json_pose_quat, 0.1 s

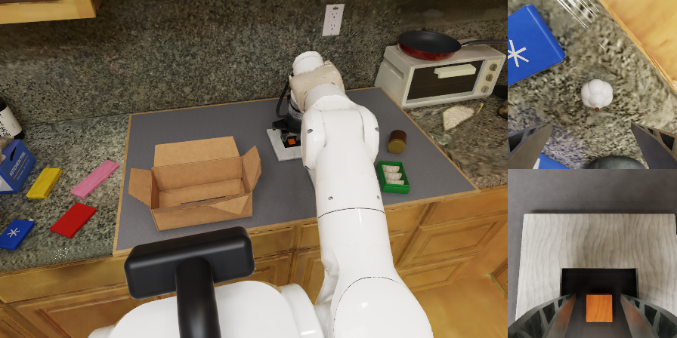R 664 -309 74, 36 1 -93, 2 -100 0, 40. L 465 576 91, 30 30 -91, -71 70 0, 65. Camera -118 -31 735, 71 -14 -69, -19 -98 0
{"right": {"position": [0.664, -0.309, 0.074], "rotation": [0.001, -0.983, -0.009, -0.182], "gripper": 0.040}, "left": {"position": [0.465, 0.576, 0.091], "rotation": [0.199, -0.375, 0.902, 0.081], "gripper": 0.065}}

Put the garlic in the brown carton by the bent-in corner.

{"left": {"position": [0.466, 0.577, 0.091], "rotation": [0.198, -0.375, 0.902, 0.082]}}
